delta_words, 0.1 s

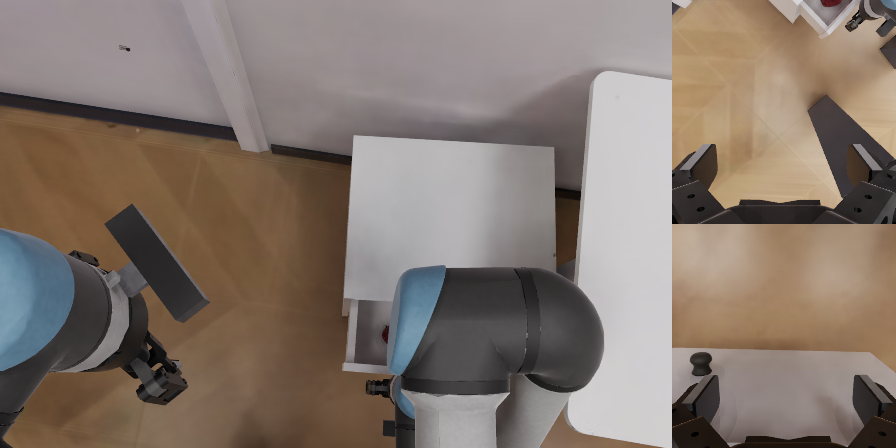R 131 1295 -30, 0 100 0, -100 0 5, 85. L -183 608 38, 0 100 0, 63 0 -78, 85. Camera 989, 0 97 23, 100 0 0

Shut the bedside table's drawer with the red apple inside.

R down 2 away 2 tipaway 0 close 1 L right 0
